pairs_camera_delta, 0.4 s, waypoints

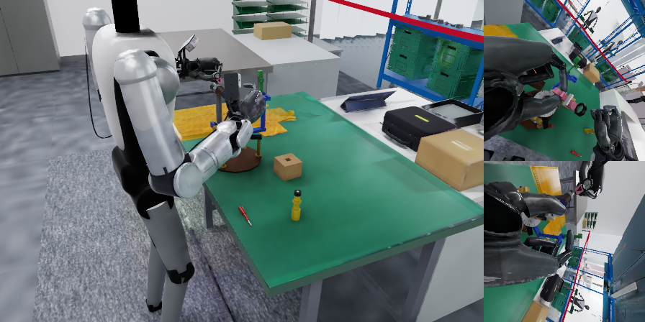R -5 -238 1275, -38 -57 73, 90 -42 13, 30, tips 71 132 67, 40 133 143, 26 99 68, 2 107 72, -20 113 68. L -91 -301 1375, 56 67 -49, -80 59 -11, 8, tips 44 -127 76, 7 -121 141, -8 -97 68, -29 -99 69, -49 -97 67. Camera 768, 0 -86 -51

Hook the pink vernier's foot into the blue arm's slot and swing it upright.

R: position x=-12 y=-3 z=+1 rotation rx=-0.5 ry=+1.1 rz=-0.9 grip=+4 thumb thumb_x=-1 thumb_y=+0 thumb_z=-1 index index_x=+0 index_y=+0 index_z=+0 middle middle_x=+0 middle_y=+0 middle_z=+0 ring ring_x=+0 ring_y=+0 ring_z=+0 | L: position x=+11 y=+9 z=-15 rotation rx=-6.2 ry=+0.8 rz=-0.5 grip=-8 thumb thumb_x=+0 thumb_y=+0 thumb_z=+0 index index_x=+0 index_y=+0 index_z=+0 little little_x=+0 little_y=+0 little_z=+0
